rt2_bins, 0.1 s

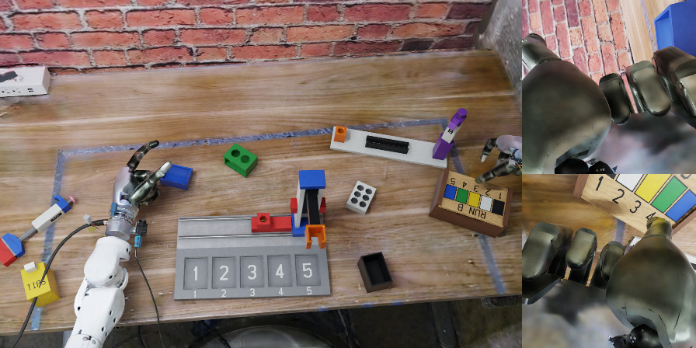R 581 -537 111, 1 34 -94, -85 50 17, 58, tips -6 -127 249, -4 -196 250, 12 -136 156, 36 -137 149, 50 -146 133. L 659 201 135, 44 -88 19, 83 31 -47, 96, tips -54 119 230, -55 231 225, -16 150 130, 6 152 125, 21 164 111. Camera 27 31 1134, 50 -4 -87, -8 -100 0

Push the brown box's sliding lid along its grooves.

0 122 127 126 116 143 136 95 128 128 128 128 128 128 128 128 128 128 128 128 128 128 128 128 128 128 128 128 128 0 128 128 128 128 128 128 128 128 128 128 128 128 128 128 128
